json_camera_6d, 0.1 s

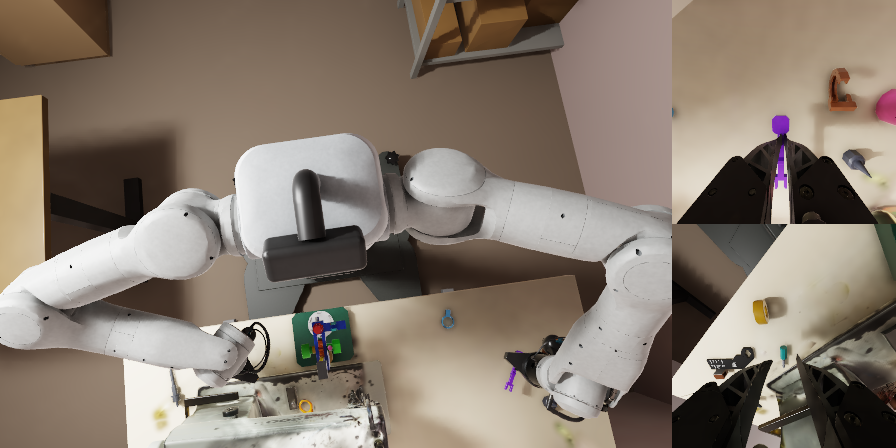R -255 345 962, -17 39 91, 81 57 -9, 36. L 452 344 958, 0 21 98, 92 38 -8, 7. Camera 1047, 0 -16 -99
{"right": {"position": [-0.255, 0.345, 0.962], "rotation": [0.553, -0.723, 0.415, 0.815, 0.573, -0.087], "gripper": 0.036}, "left": {"position": [0.452, 0.344, 0.958], "rotation": [0.394, -0.898, 0.197, 0.919, 0.385, -0.084], "gripper": 0.007}}

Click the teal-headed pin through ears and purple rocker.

{"right": {"position": [-0.255, 0.345, 0.962], "rotation": [0.552, -0.722, 0.416, 0.815, 0.573, -0.087], "gripper": 0.036}, "left": {"position": [0.452, 0.345, 0.958], "rotation": [0.394, -0.898, 0.197, 0.919, 0.385, -0.084], "gripper": 0.000}}
